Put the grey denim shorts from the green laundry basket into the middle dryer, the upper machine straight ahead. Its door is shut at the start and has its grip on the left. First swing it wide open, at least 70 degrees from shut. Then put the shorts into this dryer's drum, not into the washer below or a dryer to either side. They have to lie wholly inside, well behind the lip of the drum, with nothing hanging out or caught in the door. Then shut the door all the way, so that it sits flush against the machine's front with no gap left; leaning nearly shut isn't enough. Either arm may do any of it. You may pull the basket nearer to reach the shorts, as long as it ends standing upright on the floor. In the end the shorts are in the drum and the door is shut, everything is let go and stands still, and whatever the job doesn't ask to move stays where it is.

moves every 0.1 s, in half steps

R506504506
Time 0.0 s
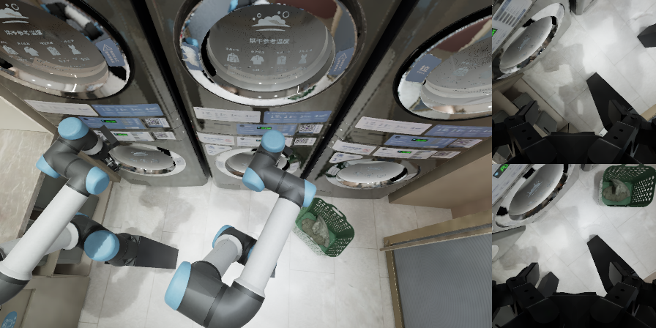C569 R521773346498600500572501430085 L361773358499600500569501427085

R524514520500502500500
R553530542500506500500
R589552568500510500500
R631578591500514500500
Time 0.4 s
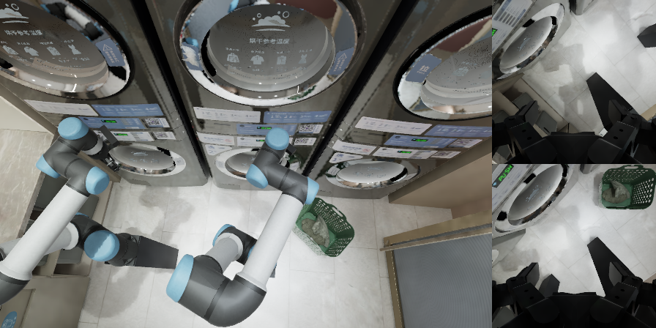C569 R527776350498600500570501429085 L361773358499600500569501427085

R672606606500516500500
R711638611500520500500
R675616584500516500500
R700642574500518500500
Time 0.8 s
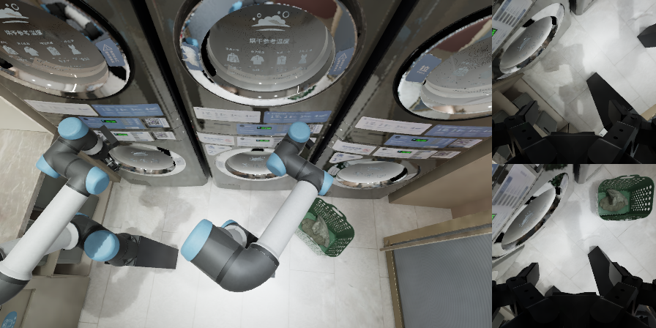C569 R548790363498600500565502424085 L361773358499600500569501427085

R725672560500520498500
R684644543500518500500
R714680527500520498500
R659638513498516500500
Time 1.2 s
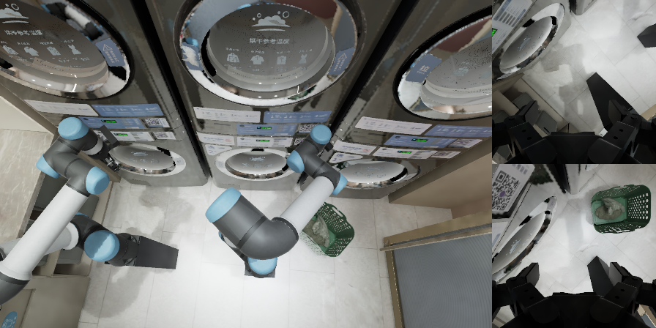C569 R572808370499600501559501419085 L361773358499600500569501427085

R690678494498518500500
R716720468498522500500
R678686467500518500500
R694724440500522500500
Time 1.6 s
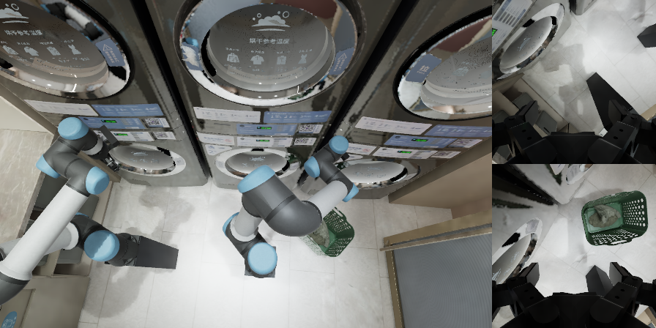C569 R596830368499600500552501415085 L362773358499600500569501427085

R638668446500516500500
R653708419500520500500
R609658432500514500500
R623700403498518500500
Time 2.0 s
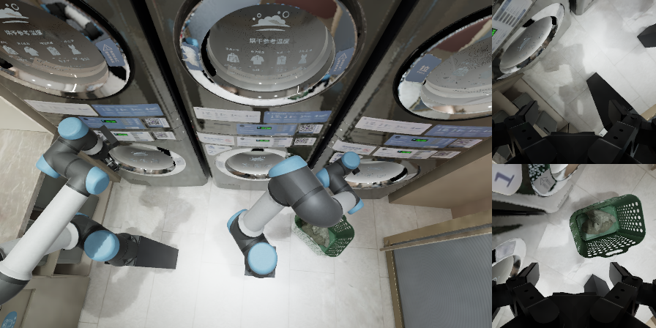C569 R613853361499600501546501411085 L362773358499600500569501427085

R623734373498522500500
R596694391498518500500
R588718365498520500500
R571726350500520500500
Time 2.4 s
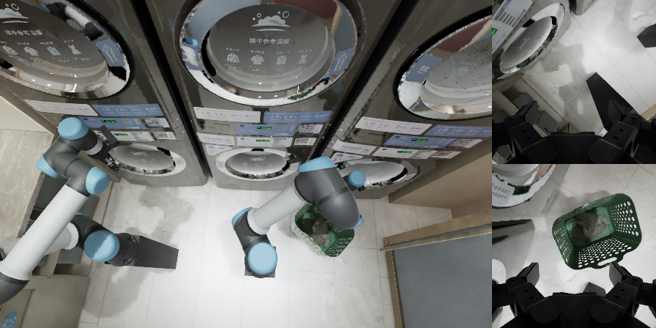C569 R627877347500600500538500408085 L362773358499600500569501427085

R549680378500516500500
R536688367500518500500
R518684364500518500500
R506684363500518500500
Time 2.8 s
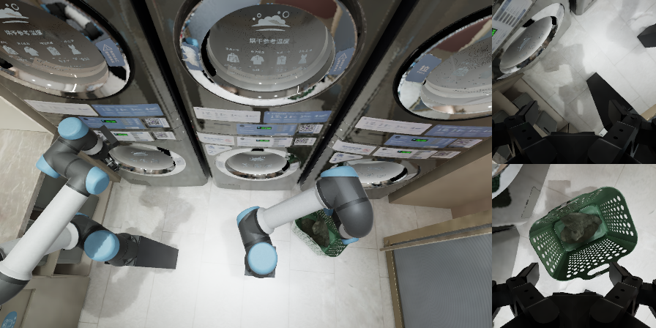C569 R633900331500600500531500405085 L362773358499600500569501427085

R495672370498516500500
R486644389498514500500
R482606417498510502500
R484568445500506502500
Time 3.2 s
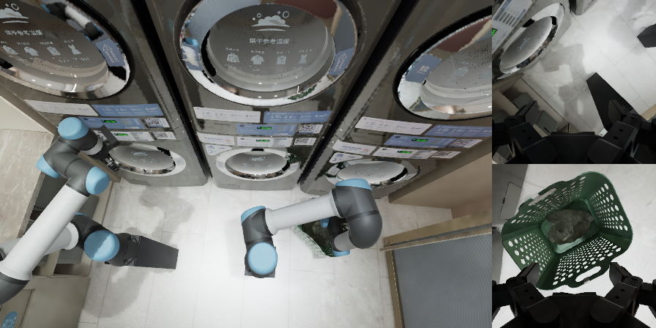C569 R632918318500600500526500403085 L362773358499600500569501427085

R488540467
R493522482
R493512490
R494508494
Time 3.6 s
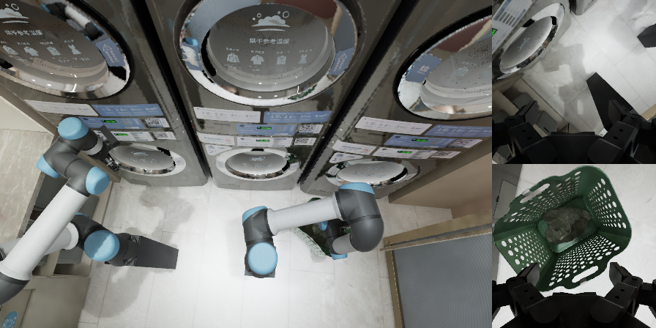C569 R632921315500600500525500403085 L362773358499600500569501427085

R496506498
R496502498
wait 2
L507494510504500502500
L523478536514502503500
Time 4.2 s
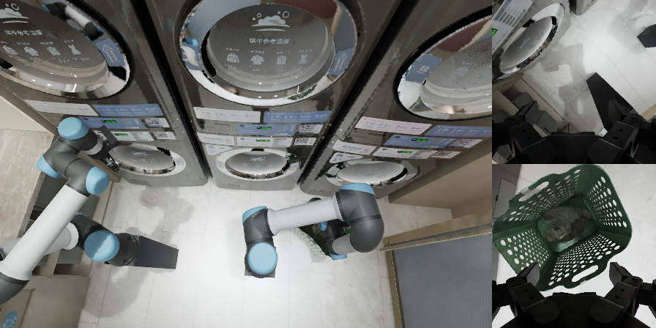C569 R631922314500600500525500403085 L362772358499600500569501427085

L554452574531504506500
L595416617550504504500
L645372652572504501500
L628388627562504500500
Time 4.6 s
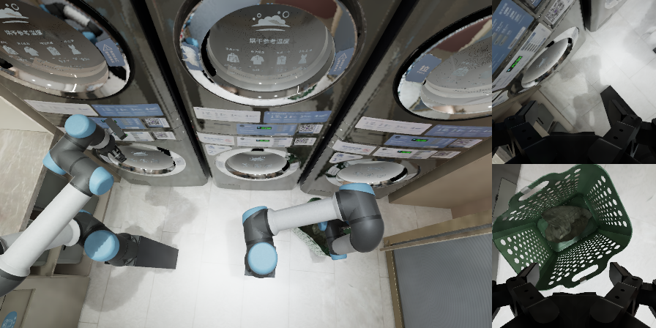C569 R631922314499600500525500403085 L369766367497599514567513427085

L668348636574502491500
L712308631585498480500
L678336601569498481500
L719294590580494466500
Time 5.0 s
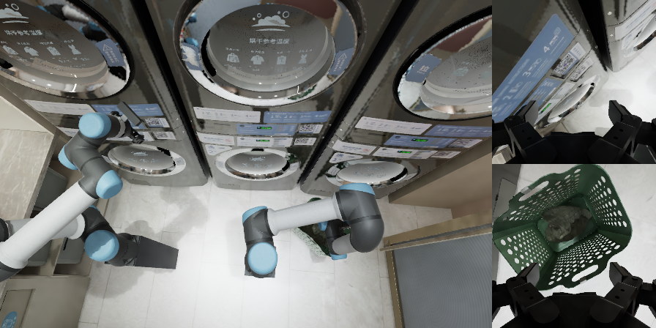C569 R631922314499600500525500403085 L392745386501588548568534435085

L666342556558496472500
L704298541567494455500
L656344523549496462500
L691300504556492446500
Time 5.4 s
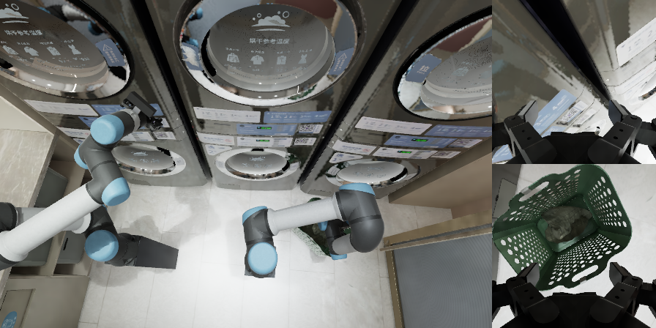C569 R631922314500600500525500403085 L415724392512571569575539447085

L644346496543494457500
L668306472548492440500
L677284447547492428500
L641322452538494439500
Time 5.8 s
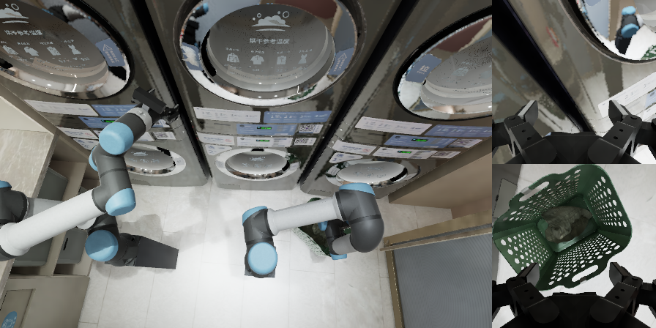C569 R631922314500600500525500403085 L435702390524551582585531456085

L637314432535492431500
L621328423529492430500
L603344420523494434500
L579376432516496445500
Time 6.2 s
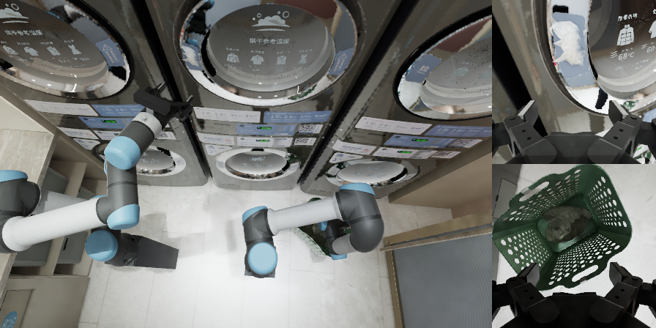C569 R631922314500600500525500403085 L450681381533532589592511462085

L551416452509498461500
L528450470504498478500
L515472485503498488500
L507486491502500494500
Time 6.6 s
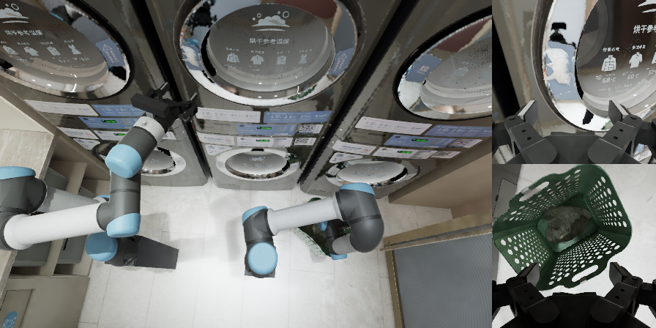C569 R631922314500600500525500403085 L455673377536525590593501463085

L504492496
L502496498
hold
hold
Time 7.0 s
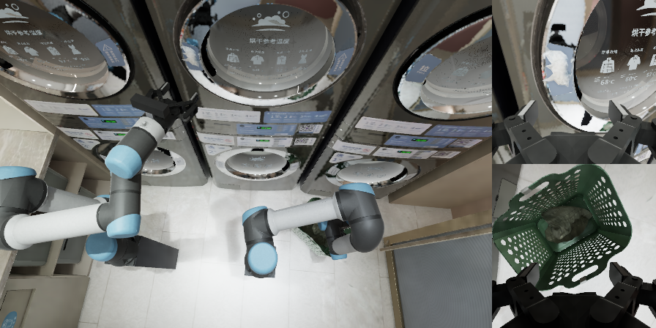C569 R631922314500600500525500403085 L455672376536524590593500463085

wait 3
L501502512504496500500
L502502524508492497500
L503502536512490497500
L501504536510490497500
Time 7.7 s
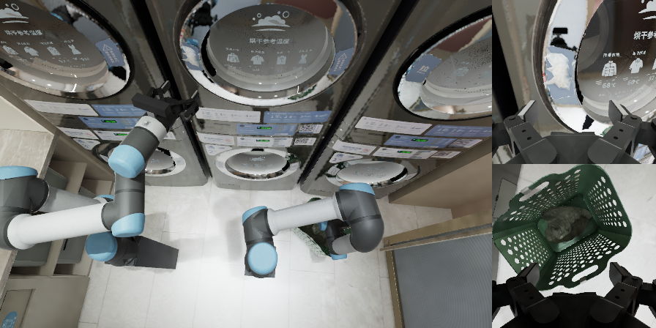C569 R631922314500600500525500403085 L455672378535522591593500464085

L501506540512490497500
L501506542512490497500
L501508546514488497500
L501508542512488497500
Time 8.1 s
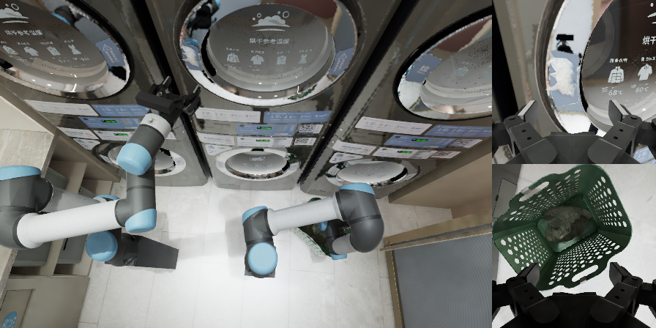C569 R631922314500600500525500403085 L456672383531516594595500468085

L499508544512488497500
L499508544514488497500
L499506548514488497500
L499506542512490497500
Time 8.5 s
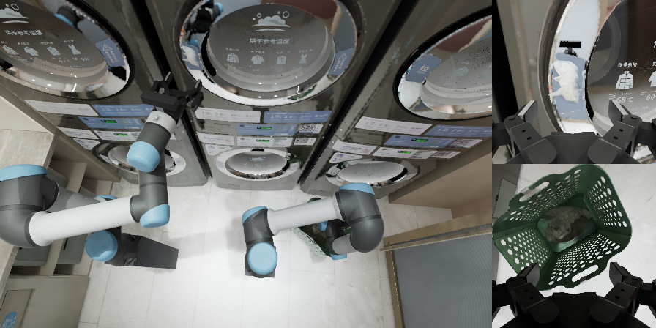C569 R631922314500600500525500403085 L456673388527511596596500473085

L499504544512488497500
L499504544512488497500
L501504546514488497500
L501504542512490497500
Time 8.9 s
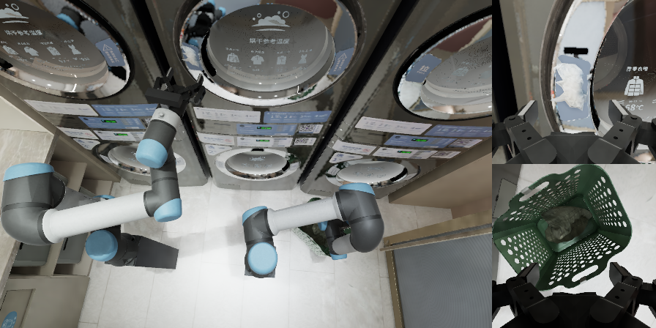C569 R631922314500600500525500403085 L456673393523505597597501477085

L501502544510492497500
L501502544508494497500
L503502546506494498500
L503502542506496498500
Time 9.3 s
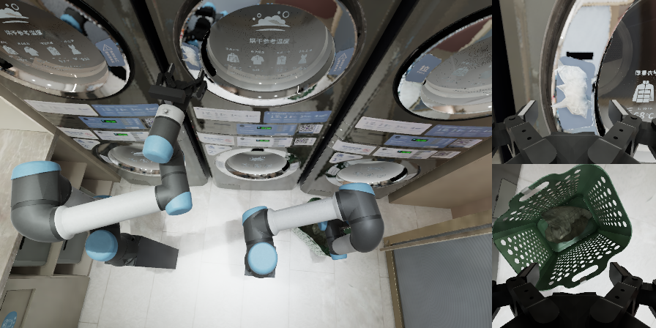C569 R631922314500600500525500403085 L457674399520501598598500480085

L505502542
L505502544
L505502546
L505500540
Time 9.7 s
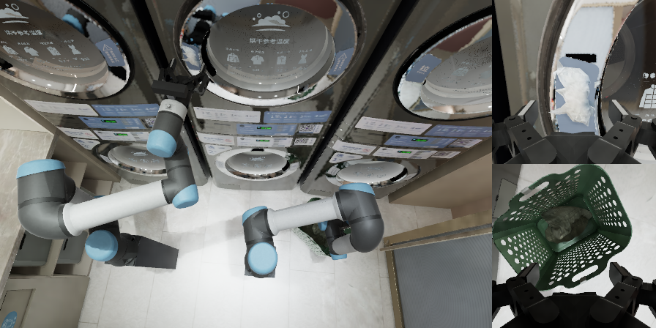C569 R631922314500600500525500403085 L458674404519500598598500481085

L505500536
L504500534
L504500530
L504502528
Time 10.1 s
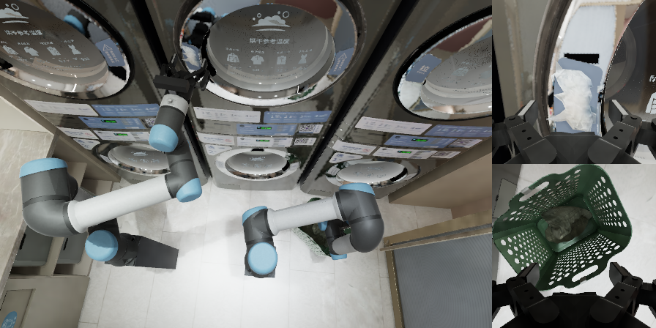C569 R631922314500600500525500403085 L458674407519500598598500481085

L504502524498498500494
L501502520498498502494
L501502516498498500488
L501502512500500500488
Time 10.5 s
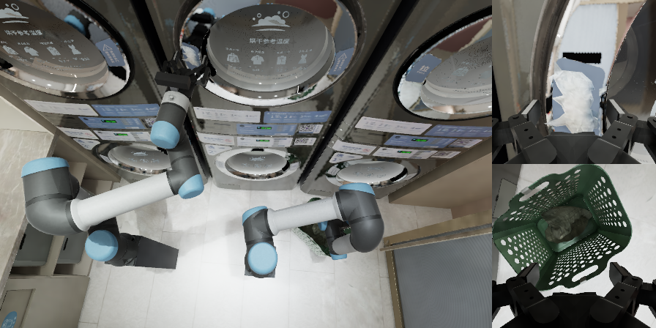C569 R631922314500600500525500403085 L459674410519500598598500481080

L501502508500500500489
L500500506500500500489
L498500504500500500488
L498500502500500500489
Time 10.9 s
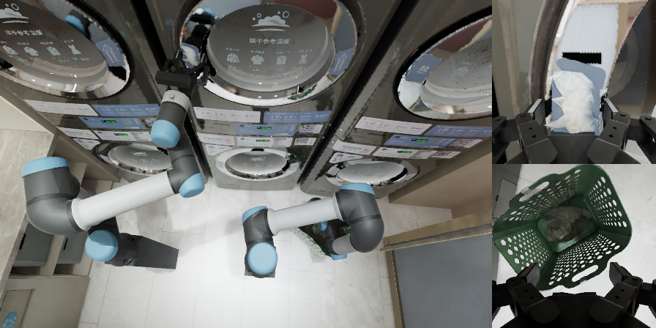C569 R631922314500600500525500403085 L459674410519500598598500481069

L498500502500500500481
L498502502500500500481
L498502502500500500482
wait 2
L498500500
L498500498
L498502496
L499502484500496500490
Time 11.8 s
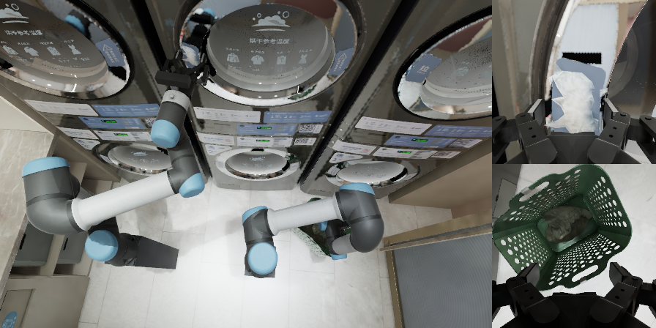C569 R631922314500600500525500403085 L459674410519500598598500481068

L498502474
L497500464500494500490
L499502456500494500490
L499502452500492500490
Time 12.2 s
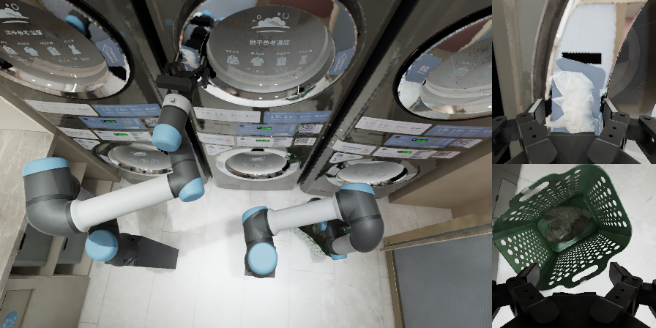C569 R631922314500600500525500403085 L459674407517500599599500483068

L498502450500492500490
L500500450500494500490
L501500454500494500490
L501500456
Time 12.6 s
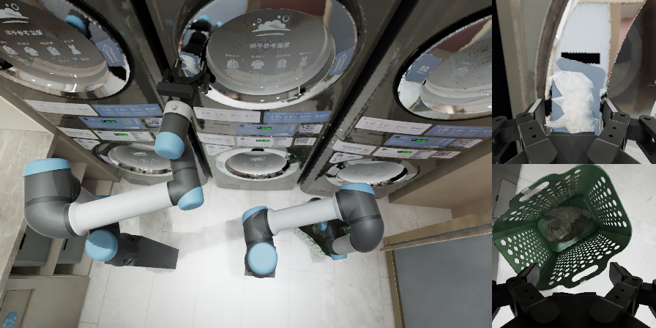C569 R631922314500600500525500403085 L459674402513500599599500487068

L500500466
L500500468500496500490
L502500470
L502500472
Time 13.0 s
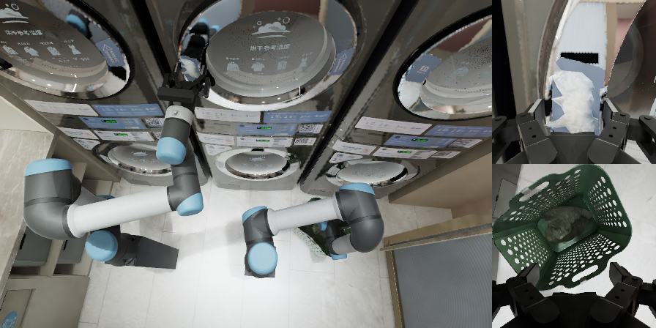C569 R631922314500600500525500403085 L459674398512500599599500488068

L502500472500496500490
L502500474
L502500476
L502500478
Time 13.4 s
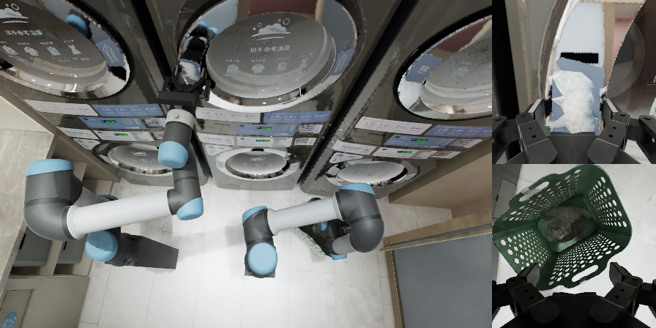C569 R631922314500600500525500403085 L459674396510500600600500490068

L502500478
L501500480
L501500482500500500490
L501500482
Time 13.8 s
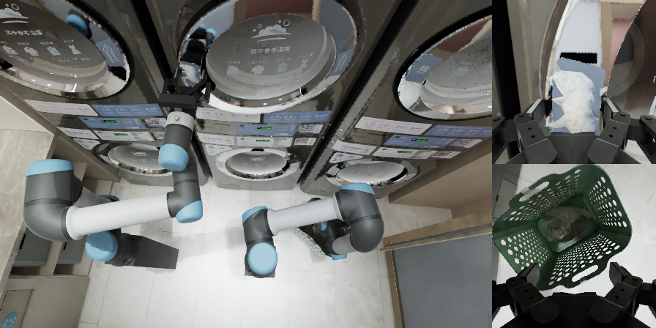C569 R631922314500600500525500403085 L459674394509500600600500491069

L501500484
L501500486500498500490
L501500486
L501500488
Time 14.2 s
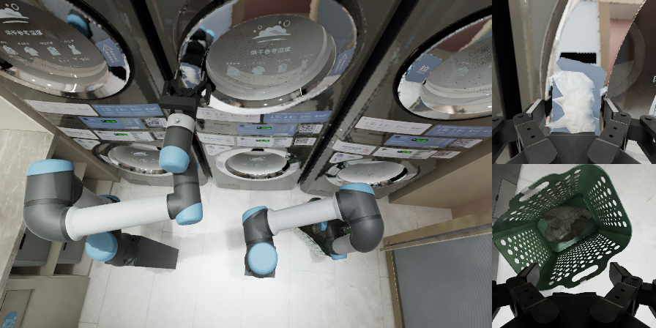C569 R631922314500600500525500403085 L459674392509500600600500491069

L501500488
L501500488
L501500488
L501500488
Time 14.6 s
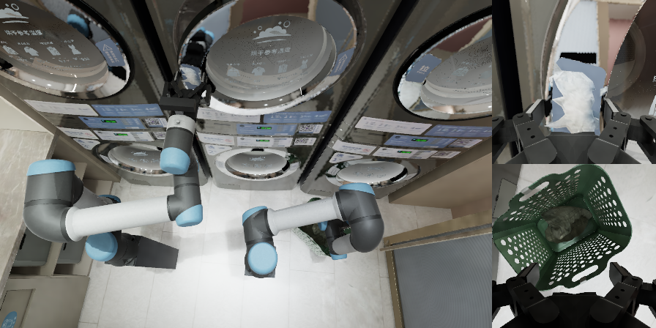C569 R631922314500600500525500403085 L459674391508500600600500492070

L501500488
L501500488500500500490
L501500488
L501500490
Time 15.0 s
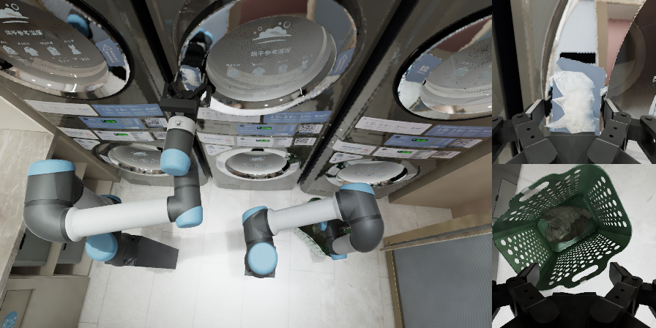C569 R631922314500600500525500403085 L460674390508500600600500492070

L501500492
L500500494
L500500494
L500500496
L500500496
L500500496
L500500496
L500500496
L500500496
L500500496
L500500496
L500500496
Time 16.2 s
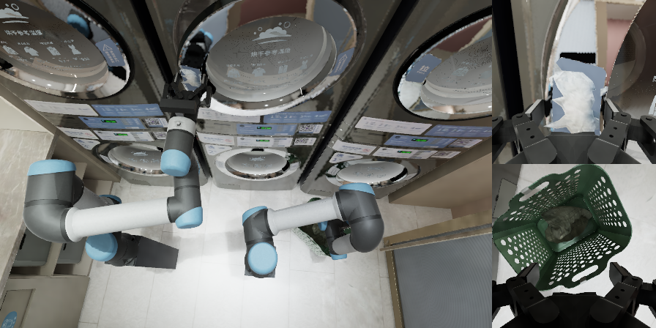C569 R631922314500600500525500403085 L460674390508500600600500492070

L500500496500500500515
L500500496500500500515
L500500496500500500515
L500500496500500500515
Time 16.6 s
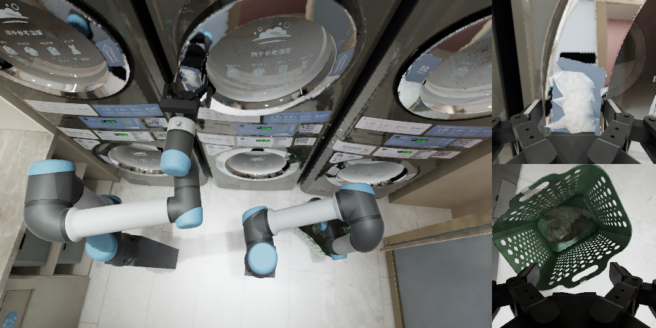C569 R631922314500600500525500403085 L460674390508500600600500492080

L500500496500500500511
hold
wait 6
L500500494
L499500486
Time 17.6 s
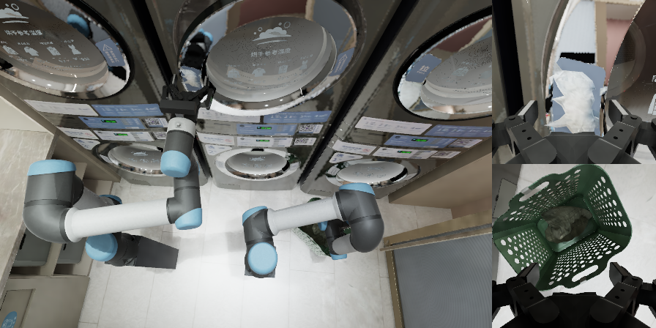C569 R631922314500600500525500403085 L460674389508500600600500492085

L498500476500504500500
L498500468500508500500
L492502467500522500500
L483504465500536500500
